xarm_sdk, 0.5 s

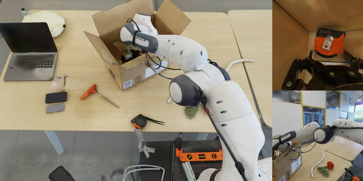R 593 396 33, -45 25 -86, 79 56 -25, 88. Camera -5 343 972, 46 0 -89, 1 -100 1
arm.set_servo_cartesian([593.0, 395.9, 33.2, -164.1, -26.8, 118.0])
arm.set_gripper_position(844)

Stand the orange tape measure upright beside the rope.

arm.set_servo_cartesian([574.0, 422.9, 27.4, -162.6, -33.3, 115.1])
arm.set_gripper_position(850)
